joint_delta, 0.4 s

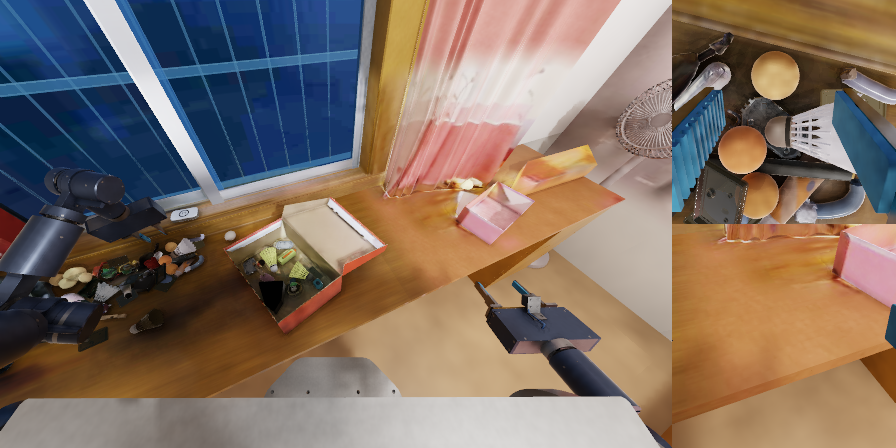R joints 46 -91 73 133 -36 -25 -156, 379 -427 192, 93 1 -38, 2 -100 3, 91. L joints -123 -62 104 -82 -25 96 -43, 599 621 113, 23 10 -97, 58 -81 6, 48. Torso joints 567. Base. Camera 152 -3 716, 64 -1 -77, 0 -100 1

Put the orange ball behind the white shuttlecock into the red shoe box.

L508496495510509483510501 B500500500
